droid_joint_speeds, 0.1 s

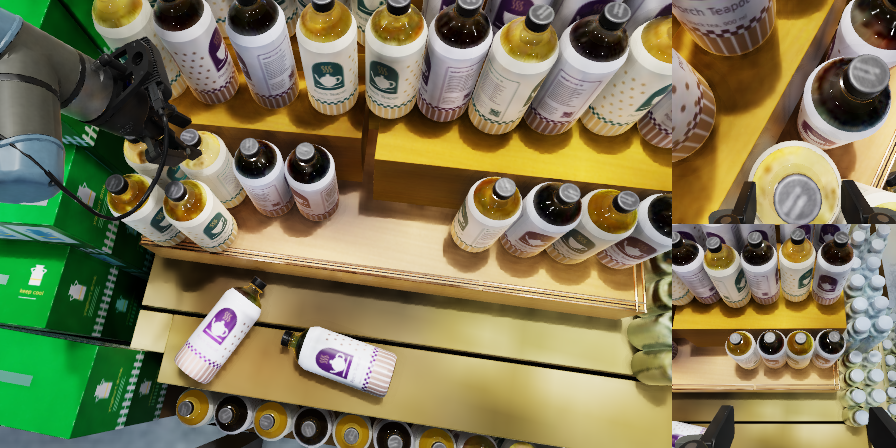R joints -74 -55 -110 -78 84 15, 380 -365 703, 48 1 -88, 0 -100 -2, 88. L joints -70 -111 -115 -39 69 79, 589 278 322, 19 -33 -92, -87 -50 0, 58. Camera 271 -47 953, 31 11 -95, 15 -99 -6

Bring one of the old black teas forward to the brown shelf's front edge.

[0.00, 0.00, 0.00, 0.00, 0.00, 0.00, 0.00, 0.04, 0.13, 0.02, -0.16, 0.00, 0.04, 0.33]
